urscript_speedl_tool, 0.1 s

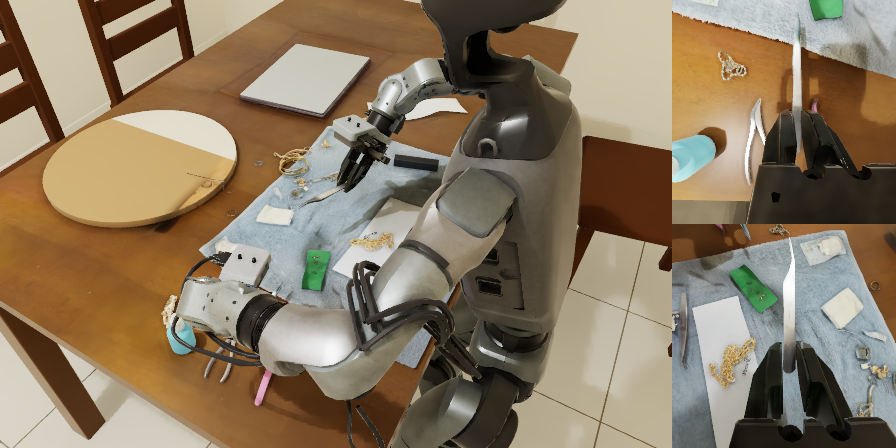R 15 571 707, -51 74 -44, -67 -2 74, 10. L -115 621 455, 20 86 47, 94 -4 -33, 7. Camera 661, 0 68 73, 100 0 0

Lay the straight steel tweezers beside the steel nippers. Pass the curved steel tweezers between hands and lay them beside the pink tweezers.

speedl(in_tool([0.127, -0.020, 0.087, 0.55, 0.08, -0.55]), a=5) # right
rq_move(255) # right
speedl(in_tool([-0.164, 0.020, -0.010, 0.05, -0.03, -0.11]), a=5) # left
rq_move(255) # left
